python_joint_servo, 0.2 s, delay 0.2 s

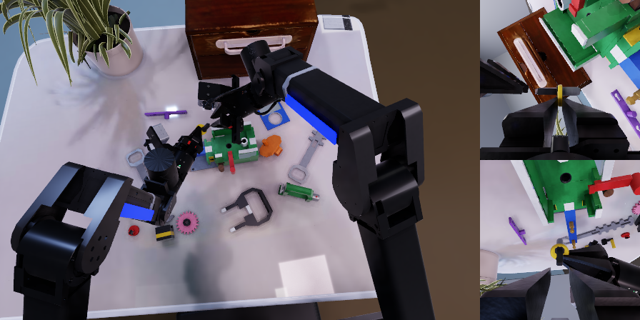R joints 15 142 118 -41 -40 -59, 500 -13 178, 6 71 -70, -99 14 7, 22. L joints -24 143 62 73 5 -62, 498 37 140, 85 -45 -26, 1 52 -85, 6. Camera 206 -40 759, 30 -3 -95, -16 -99 -2
right.servo_j([0.255, 2.481, 2.062, -0.715, -0.693, -1.023])
right.gripper.move(0.022)
left.servo_j([-0.427, 2.497, 1.085, 1.277, 0.080, -1.075])
left.gripper.move(0.006)

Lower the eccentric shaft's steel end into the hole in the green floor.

right.servo_j([0.253, 2.477, 2.055, -0.714, -0.697, -1.025])
left.servo_j([-0.427, 2.493, 1.081, 1.294, 0.068, -1.095])
left.gripper.move(0.000)
